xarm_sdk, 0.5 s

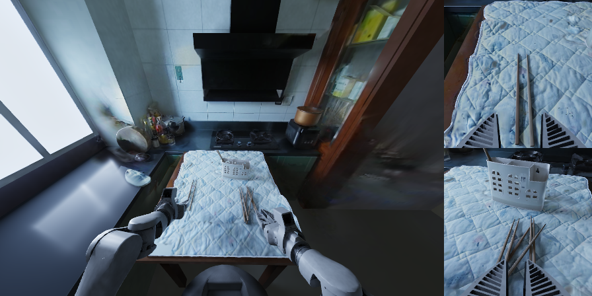R 378 -160 123, 81 19 -56, 22 -97 0, 20. L 451 230 100, 73 0 -68, 0 -100 1, 50. Base. Camera 54 23 699, 84 0 -55, 0 -100 0
right.set_servo_cartesian([378.3, -160.2, 123.3, 179.8, -56.2, 13.2])
right.set_gripper_position(141)
left.set_servo_cartesian([451.2, 230.0, 100.1, 179.4, -47.2, 0.4])
left.set_gripper_position(357)
base.move(0.0, 0.0, 0.0)

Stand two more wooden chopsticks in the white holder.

right.set_servo_cartesian([378.0, -160.2, 123.7, 179.8, -56.2, 13.1])
right.set_gripper_position(138)
left.set_servo_cartesian([434.6, 232.1, 100.8, 180.1, -48.2, 0.0])
left.set_gripper_position(435)
base.move(0.0, 0.0, 0.1)
